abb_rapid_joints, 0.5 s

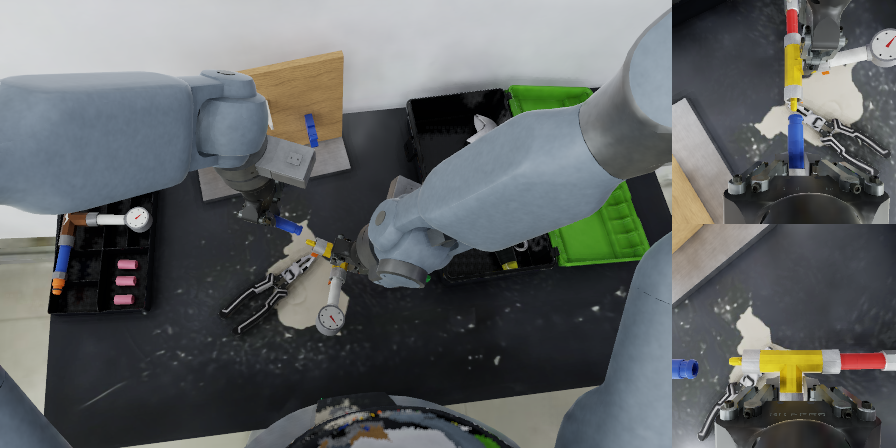R joints -114 -78 59 124 -153 13 12, 340 -22 92, 16 27 -95, -39 -87 -31, 24. L joints 107 73 -63 -105 -62 18 44, 407 79 171, -3 -6 -100, -91 41 0, 18. Camera 111 15 940, 34 -4 -94, -12 -99 0
T_ROB_R: MoveAbsJ [-114.0,-77.7,59.5,124.3,-152.9,13.2,11.6], vmax, fine, tool0;
T_ROB_R: g_MoveTo 24.0;
T_ROB_L: MoveAbsJ [106.7,73.3,-63.2,-105.5,-62.5,17.6,43.6], vmax, fine, tool0;
T_ROB_L: g_MoveTo 17.5;

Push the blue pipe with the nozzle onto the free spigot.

T_ROB_R: g_MoveTo 0.0;
T_ROB_L: MoveAbsJ [108.9,73.7,-62.8,-105.2,-62.1,17.7,41.6], vmax, fine, tool0;
T_ROB_L: g_MoveTo 0.0;
